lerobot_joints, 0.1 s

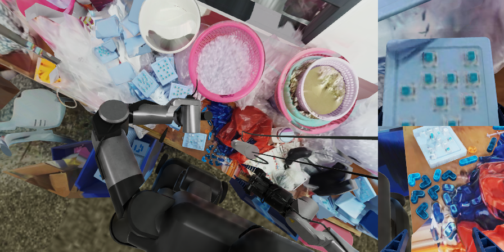R joints -21 -84 66 -132 106 -16 51, 185 -100 151, 11 71 -69, 99 -16 -1, 60. L joints -53 62 -72 -110 58 87 28, 284 302 102, -3 32 -95, -5 -95 -32, 93. Camera 228 191 993, 6 3 -100, 43 -90 0
{"right_j1.pos": -21.3, "right_j2.pos": -83.5, "right_j3.pos": 65.5, "right_j4.pos": -132.3, "right_j5.pos": 106.2, "right_j6.pos": -16.5, "right_j7.pos": 50.6, "right_grip.pos": 59, "left_j1.pos": -53.3, "left_j2.pos": 61.5, "left_j3.pos": -71.6, "left_j4.pos": -109.7, "left_j5.pos": 58.5, "left_j6.pos": 87.4, "left_j7.pos": 28.1, "left_grip.pos": 92}

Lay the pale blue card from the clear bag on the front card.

{"right_j1.pos": -21.3, "right_j2.pos": -83.5, "right_j3.pos": 65.5, "right_j4.pos": -132.3, "right_j5.pos": 106.2, "right_j6.pos": -16.5, "right_j7.pos": 50.6, "right_grip.pos": 60, "left_j1.pos": -52.4, "left_j2.pos": 62.7, "left_j3.pos": -71.8, "left_j4.pos": -112.2, "left_j5.pos": 56.9, "left_j6.pos": 85.8, "left_j7.pos": 27.7, "left_grip.pos": 51}
